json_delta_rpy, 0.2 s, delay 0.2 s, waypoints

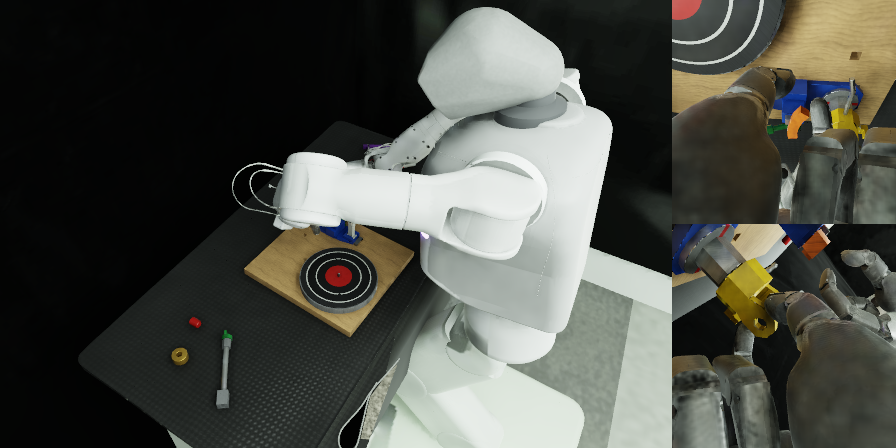R 487 -68 98, 9 86 -50, -99 11 0, 20, tips -41 -83 194, -38 -109 194, -21 -77 97, -3 -80 91, 17 -87 79. L 444 48 118, 0 0 -100, 65 -76 0, 24, tips -43 84 194, -41 114 193, -20 80 101, 0 82 92, 19 85 84. Camera -75 837 1086, 35 -61 -71, -86 -51 1

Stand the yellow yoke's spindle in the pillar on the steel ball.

{"right": {"position": {"x": 0.3, "y": 0.0, "z": 0.3}, "rotation": {"roll": -0.6, "pitch": 0.1, "yaw": -0.5}, "grip": 0.37, "thumb": {"thumb_x": -3.0, "thumb_y": 6.2, "thumb_z": 2.8}, "index": {"index_x": -1.6, "index_y": -4.6, "index_z": 1.7}}, "left": {"position": {"x": 0.3, "y": -0.3, "z": -0.3}, "rotation": {"roll": 0.1, "pitch": 0.0, "yaw": 0.1}, "grip": 0.27, "thumb": {"thumb_x": 0.2, "thumb_y": 0.6, "thumb_z": -0.3}, "index": {"index_x": 0.2, "index_y": -0.7, "index_z": -0.3}}}
